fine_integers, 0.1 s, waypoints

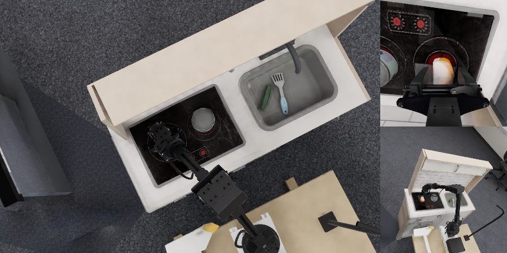R 337 118 93, 1 0 -100, -16 99 0, 55. Camera 196 121 1498, 11 -6 -99, -40 -92 1
33655,11759,9337,-2518,31203,60,5547

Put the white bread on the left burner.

32606,10830,12419,-2513,31164,60,5600
